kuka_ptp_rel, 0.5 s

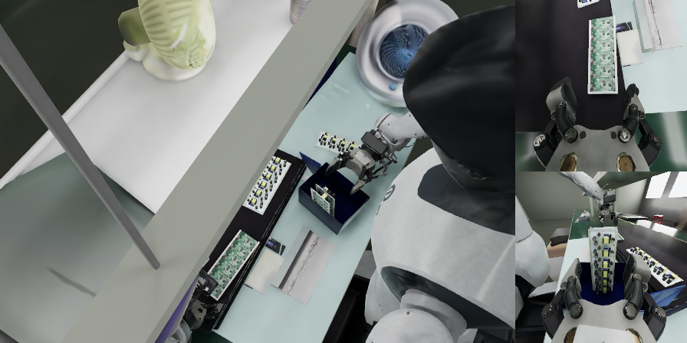R joints -107 -29 68 -99 -81 -37 -54, 241 -161 148, 27 96 9, 96 -27 1, 79. L joints 21 -31 4 -73 82 -46 41, 403 241 101, 2 -80 -60, -98 9 -16, 88. Camera 169 409 1187, 23 -42 -88, -87 -49 0

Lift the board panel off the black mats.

R: PTP_REL {A1 -0.07, A2 0.01, A3 0.14, A4 -0.01, A5 0.03, A6 -0.06, A7 -0.03}
R: GRIP(80.1)
L: PTP_REL {A1 0.94, A2 -1.49, A3 0.30, A4 1.08, A5 -0.25, A6 1.31, A7 -0.22}
L: GRIP(88.4)
